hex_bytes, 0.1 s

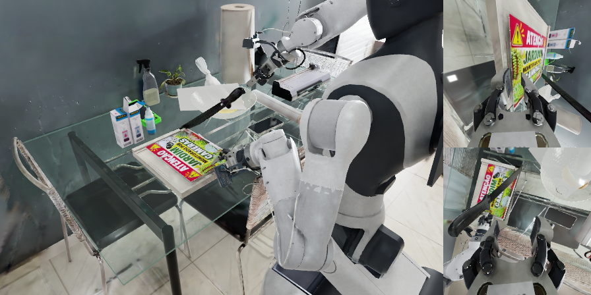R 109 429 1009, -62 75 21, 46 14 88, 67. L -24 663 833, -78 54 32, -39 -82 42, 19. Camera 727, 0 57 82, 100 0 0

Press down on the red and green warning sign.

8037CF7FF8247748C37A481387681287A74E85FD7E
